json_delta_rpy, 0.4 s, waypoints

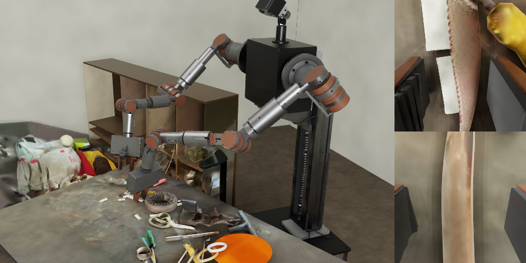R 624 -160 51, 17 22 -96, 78 -62 -1, 50. L 613 65 16, 15 -28 -95, -88 -47 -1, 32. Camera 947 1675 898, -32 -88 -34, -94 34 0

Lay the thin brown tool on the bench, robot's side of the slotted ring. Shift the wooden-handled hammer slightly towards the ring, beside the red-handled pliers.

{"right": {"position": {"x": -0.7, "y": -0.3, "z": -21.6}, "rotation": {"roll": 0.0, "pitch": -0.1, "yaw": -0.1}}, "left": {"position": {"x": -2.4, "y": -5.3, "z": 0.5}, "rotation": {"roll": -0.1, "pitch": 0.0, "yaw": 0.3}, "grip": 0.25}}
